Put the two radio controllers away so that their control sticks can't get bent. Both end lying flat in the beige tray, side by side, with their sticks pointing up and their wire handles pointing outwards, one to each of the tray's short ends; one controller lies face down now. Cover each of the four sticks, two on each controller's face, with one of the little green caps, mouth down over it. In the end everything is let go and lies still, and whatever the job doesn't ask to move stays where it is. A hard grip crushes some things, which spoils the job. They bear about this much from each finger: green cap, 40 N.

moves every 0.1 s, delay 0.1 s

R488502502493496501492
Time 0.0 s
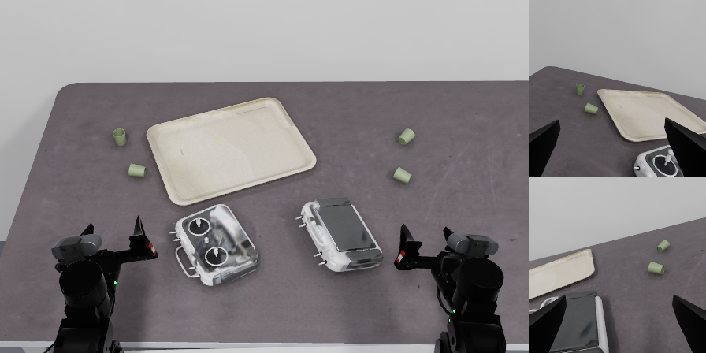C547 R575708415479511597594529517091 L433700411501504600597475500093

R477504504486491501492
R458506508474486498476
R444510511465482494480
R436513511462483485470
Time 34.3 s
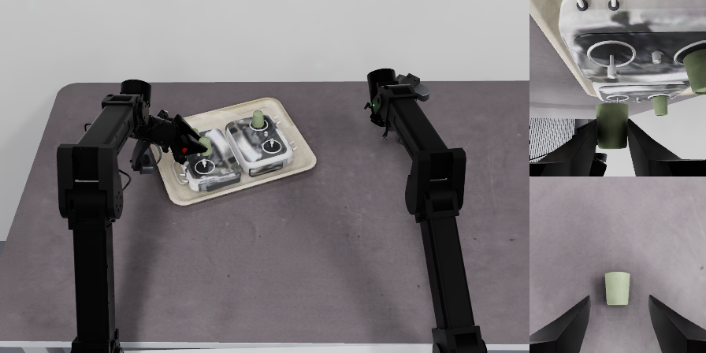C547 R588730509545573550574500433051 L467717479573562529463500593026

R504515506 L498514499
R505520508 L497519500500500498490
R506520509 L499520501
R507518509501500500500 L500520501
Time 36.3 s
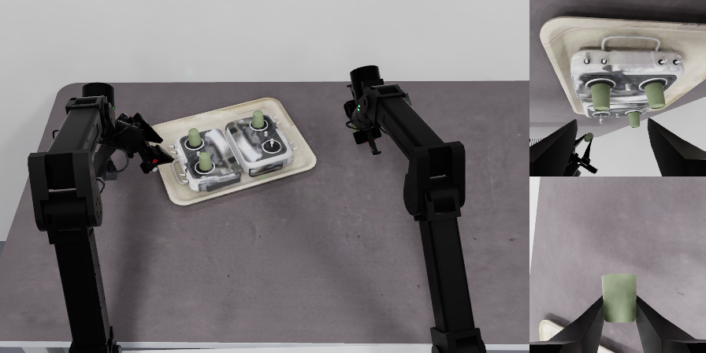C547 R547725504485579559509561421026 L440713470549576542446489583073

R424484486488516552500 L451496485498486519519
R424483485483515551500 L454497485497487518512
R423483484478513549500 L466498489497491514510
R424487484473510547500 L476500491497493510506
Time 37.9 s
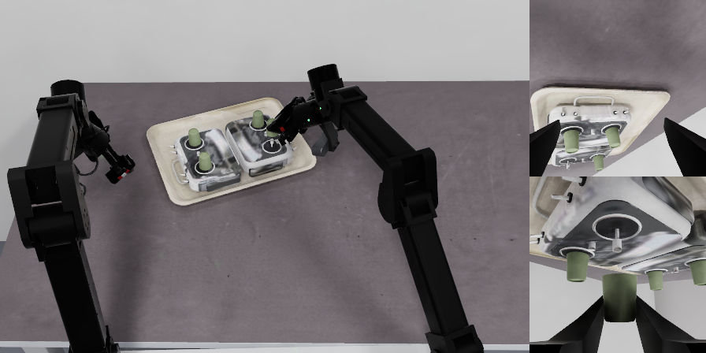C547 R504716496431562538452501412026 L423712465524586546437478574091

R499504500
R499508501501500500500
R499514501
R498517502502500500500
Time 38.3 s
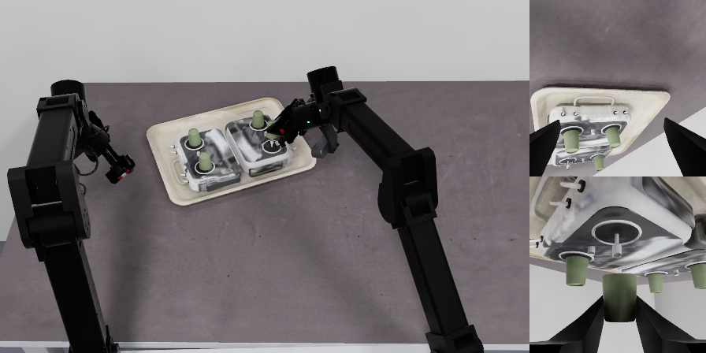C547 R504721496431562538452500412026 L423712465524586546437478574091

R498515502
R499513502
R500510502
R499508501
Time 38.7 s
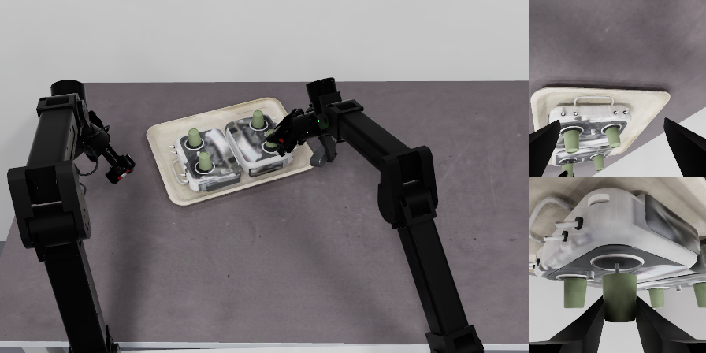C547 R504726496431561538452501412026 L423712465524586546437478574091

R499505501502500500517
R500503501501500500517
R500499501501500500510
hold
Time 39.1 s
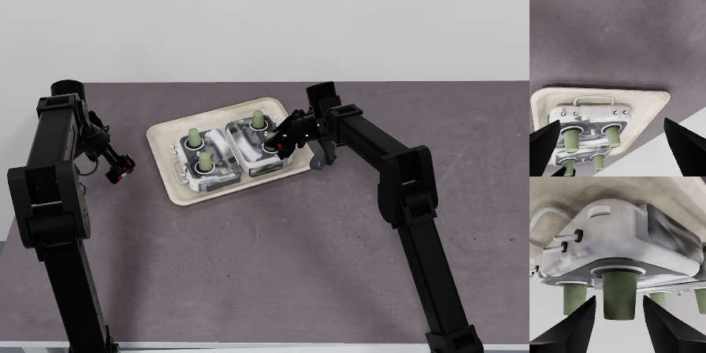C547 R504727496431561539452501412042 L423712465524586546437478574091

R504490497
R509480494
R521468486502502498507
R530462479502504497507
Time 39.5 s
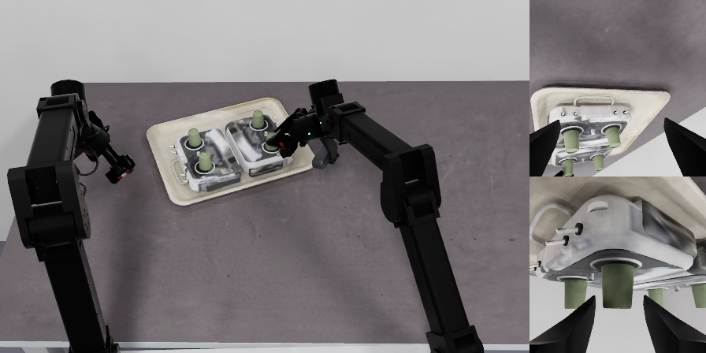C547 R507722493431561539451501413045 L423712465524586546437478574091

R541472468504509493522
R549484460505512489519
R552490458505514487527
R552488459506515487519
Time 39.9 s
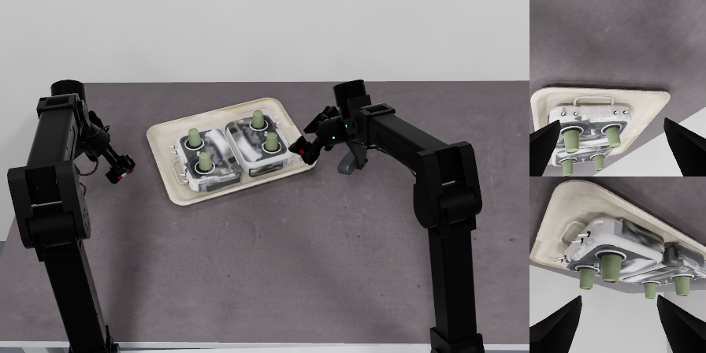C547 R524714478444567549441509420075 L423712465524586546437478574091

R541489469506512489517
R530492479505509492509
R516497490503504496505
R508498497501502498500
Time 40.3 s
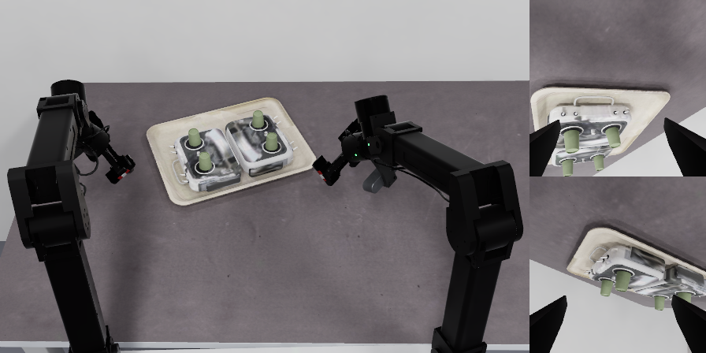C547 R536712468457570557434519427092 L423712465524586546437478574091

R503497500
R502498500
R502497500
R502497500
R501497500
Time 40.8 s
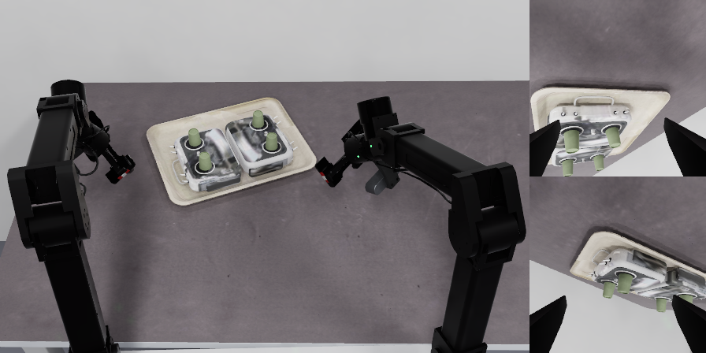C547 R536712468458570558434520428092 L423712465524586546437478574091

hold
hold
hold
hold
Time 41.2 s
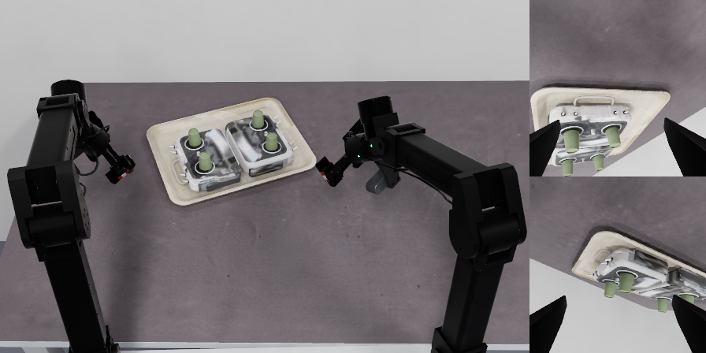C547 R537711468458570558434520428092 L423712465524586546437478574091

hold
hold
hold
hold
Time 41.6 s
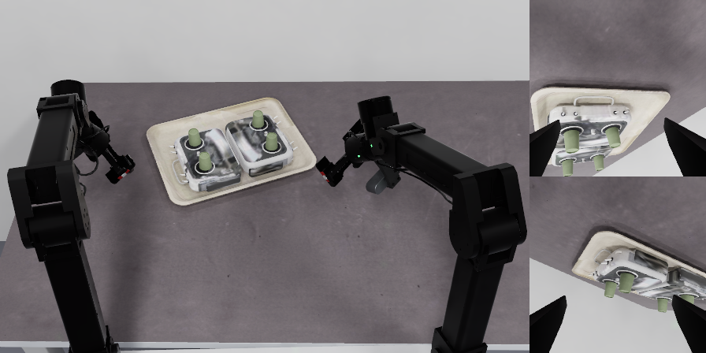C547 R537711468458570558434520428092 L423712465524586546437478574091

hold
hold
hold
hold
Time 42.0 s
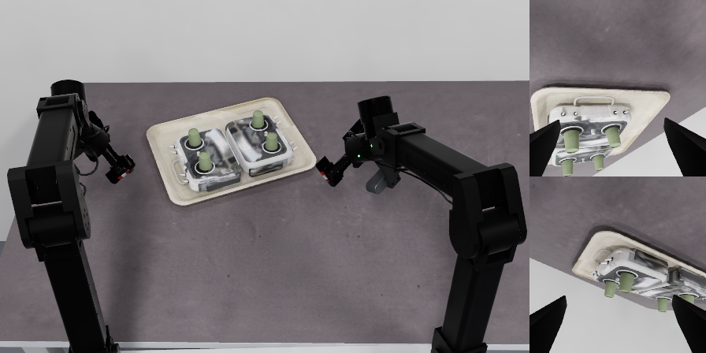C547 R537711468458570558434520428092 L423712465524586546437478574091

hold
hold
hold
hold
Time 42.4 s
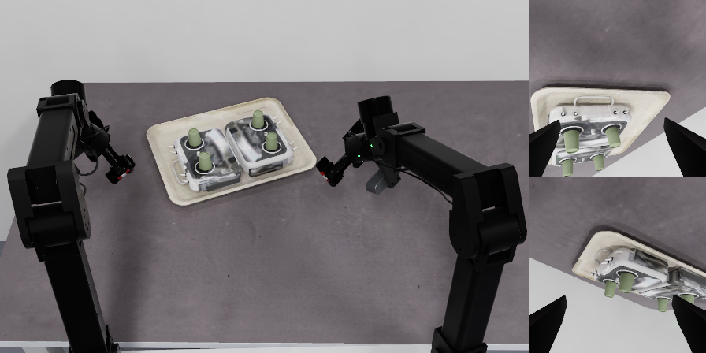C547 R537711468458570558434520428092 L423712465524586546437478574092

done
